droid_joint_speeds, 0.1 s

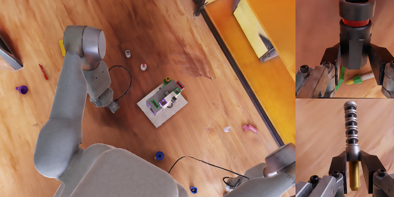R joints 15 58 -155 93 -122 32 -22, 206 -568 75, 10 -53 -84, -98 -18 0, 18. L joints -25 -68 147 -102 -57 21 -14, 270 343 78, 9 18 -98, -96 26 -5, 31. Camera 122 3 1427, 19 10 -98, 46 -89 0

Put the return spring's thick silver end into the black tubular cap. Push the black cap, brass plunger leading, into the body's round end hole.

[0.51, 0.18, -0.18, 0.71, -0.17, 0.17, -0.19, 1.00, -0.59, 0.52, 0.06, -0.47, 0.87, -0.24, -0.07, 1.00]
